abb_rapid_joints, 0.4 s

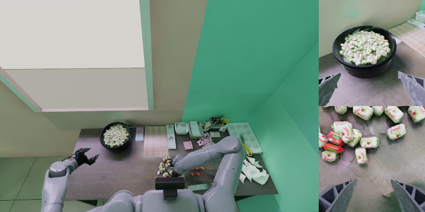R joints 4 -55 -45 -123 129 32 -45, 235 -99 53, 0 -1 -100, 72 -70 0, 48. L joints 153 -21 -139 -84 -54 4 -51, 360 493 202, 70 -41 -58, -52 -86 -2, 83. Camera -56 46 1220, 63 -2 -77, -2 -100 1
T_ROB_R: MoveAbsJ [3.9,-55.2,-45.1,-122.7,128.9,31.8,-45.1], vmax, fine, tool0;
T_ROB_R: g_MoveTo 48.4;
T_ROB_L: MoveAbsJ [153.2,-21.3,-138.7,-83.8,-53.6,4.0,-51.0], vmax, fine, tool0;
T_ROB_L: g_MoveTo 82.6;

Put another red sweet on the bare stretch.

T_ROB_R: MoveAbsJ [-1.2,-68.4,-38.8,-119.8,139.5,24.9,-53.4], vmax, fine, tool0;
T_ROB_R: g_MoveTo 48.1;
